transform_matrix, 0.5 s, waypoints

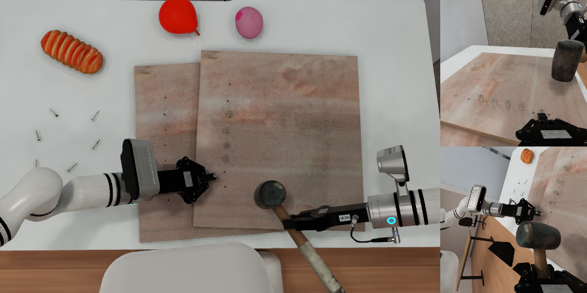R 172 -166 121, -9 89 -45, 30 -41 -86, 24. L 265 -21 56, 16 -84 -52, -98 -20 1, 1. Camera 144 -11 881, 22 -3 -98, -2 -100 3
right matrix: 0.950 0.297 -0.091 0.172 0.213 -0.407 0.888 -0.166 0.227 -0.864 -0.450 0.121; gripper: 0.024
left matrix: 0.112 -0.980 0.165 0.265 -0.510 -0.199 -0.837 -0.021 0.853 0.010 -0.522 0.056; gripper: 0.001

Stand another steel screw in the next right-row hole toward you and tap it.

right matrix: 0.951 0.297 -0.091 0.172 0.212 -0.406 0.889 -0.166 0.226 -0.864 -0.449 0.121; gripper: 0.000
left matrix: 0.109 -0.980 0.164 0.278 -0.506 -0.197 -0.840 -0.040 0.855 0.008 -0.518 0.052; gripper: 0.000
